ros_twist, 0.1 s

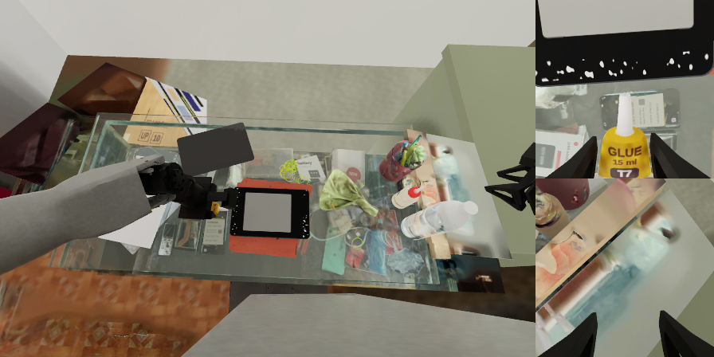R 374 -488 113, 45 33 -83, 68 -73 7, 48. L 338 202 22, -3 -29 -96, -99 12 0, 40. Base. Head 0 69. Camera 161 59 701, 36 0 -93, -1 -100 0

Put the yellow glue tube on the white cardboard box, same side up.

right_twist: {linear: {x: 0.000, y: 0.000, z: 0.000}, angular: {x: 0.00, y: 0.00, z: 0.00}}
right_gripper: {position: 0.049}
left_twist: {linear: {x: -0.029, y: -0.029, z: 0.033}, angular: {x: -0.02, y: 0.06, z: -0.09}}
left_gripper: {position: 0.038}
cmd_vel: {linear: {x: 0.000, y: 0.000}, angular: {z: 0.00}}
head: {pan: 0.00, tilt: 0.00}
